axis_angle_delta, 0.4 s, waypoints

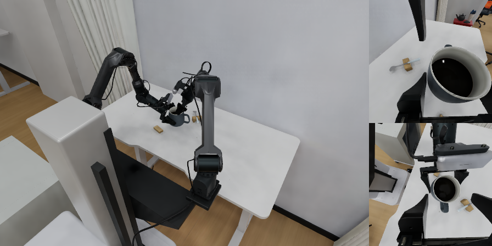R 353 41 209, -15 47 -87, 96 28 -1, 99. L 346 72 127, 30 -77 -56, -94 -35 -1, 93. Camera -494 -531 943, 65 42 -64, 54 -84 0

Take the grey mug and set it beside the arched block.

right position: 0.6 -2.4 4.1; rotation: -0.04 0.04 -1.00 4.1; gripper: 10.0
left position: 6.2 8.2 0.0; rotation: 0.02 0.02 1.00 11.6; gripper: 5.2
